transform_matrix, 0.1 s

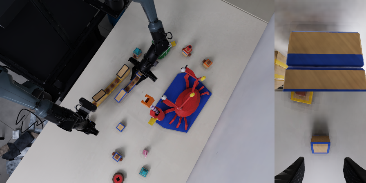R 239 -283 78, 3 0 -100, 100 3 3, 50. L 305 18 29, -10 -73 -68, 99 -15 1, 31. Camera 453 -195 964, -12 18 -98, 84 55 0
right matrix: -0.032 0.999 0.031 0.239 0.999 0.032 -0.002 -0.283 -0.003 0.030 -1.000 0.078; gripper: 0.050
left matrix: 0.107 0.989 -0.103 0.305 0.670 -0.148 -0.728 0.018 -0.735 0.009 -0.678 0.029; gripper: 0.031

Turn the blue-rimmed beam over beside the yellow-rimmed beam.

right matrix: -0.034 0.999 0.030 0.239 0.999 0.035 -0.002 -0.282 -0.003 0.029 -1.000 0.078; gripper: 0.051
left matrix: 0.116 0.987 -0.113 0.301 0.693 -0.162 -0.702 0.018 -0.711 0.003 -0.703 0.018; gripper: 0.000
